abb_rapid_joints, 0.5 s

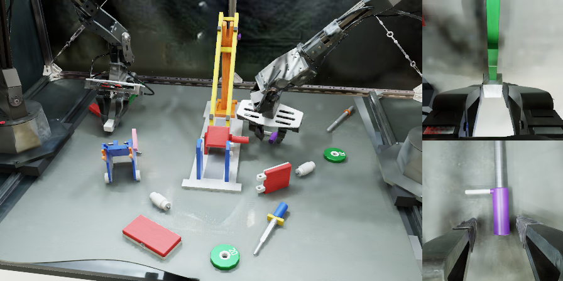R joints -4 19 27 -35 55 126, 122 -127 14, 45 -11 -89, -28 -96 -2, 34. L joints 50 9 41 -17 65 -26, 114 289 32, -50 5 -86, -8 -100 -1, 21. Camera -745 -87 587, 82 11 -56, 13 -99 0
T_ROB_R: MoveAbsJ [-4.4,19.3,26.5,-35.4,54.7,126.2], vmax, fine, tool0;
T_ROB_R: g_MoveTo 34.1;
T_ROB_L: MoveAbsJ [50.1,8.6,40.8,-17.1,65.0,-26.3], vmax, fine, tool0;
T_ROB_L: g_MoveTo 21.3;

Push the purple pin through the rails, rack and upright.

T_ROB_R: MoveAbsJ [-4.4,19.6,26.8,-35.7,54.7,126.2], vmax, fine, tool0;
T_ROB_R: g_MoveTo 33.3;
T_ROB_L: g_MoveTo 0.0;
